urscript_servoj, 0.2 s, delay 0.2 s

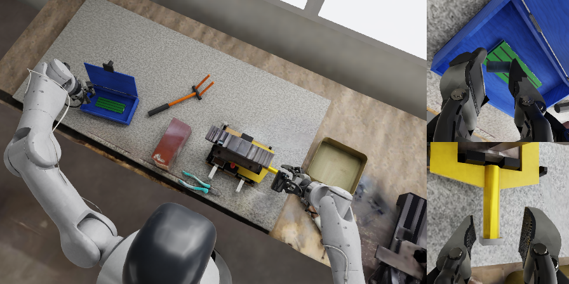R joints -152 28 153 -92 -42 -49 -1, 489 -190 73, 25 71 -66, 93 1 37, 45. L joints 122 41 -78 -60 -89 19 -54, 436 621 66, 24 -3 -97, 87 -45 23, 20. Camera 156 -79 1262, 26 14 -96, 46 -89 0
servoj([-2.6558, 0.4954, 2.6627, -1.6008, -0.7361, -0.8496, -0.0165]) # right
rq_move(159) # right
servoj([2.1267, 0.7136, -1.3546, -1.0402, -1.5563, 0.3284, -0.9503]) # left
rq_move(213) # left

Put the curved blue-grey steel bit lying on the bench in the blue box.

servoj([2.1918, 0.8503, -1.1575, -1.0419, -1.7816, 0.2076, -0.9606]) # left
rq_move(255) # left
